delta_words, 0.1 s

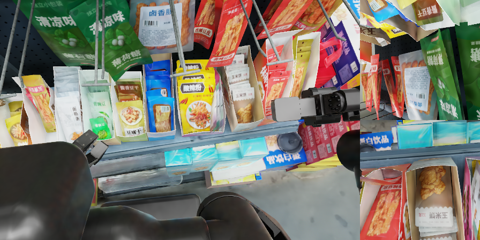R 311 553 236, -1 95 32, -10 -32 94, 6. L -181 523 151, 57 2 82, 6 -100 -2, 90. Camera 753, 1 94 35, 100 -1 0

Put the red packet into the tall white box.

R right 3 up 9 near 6 tipaway 3 tipleft 1 close 6 L right 7 near 2 tipnear 1 cw 1 tipright 3 open 1
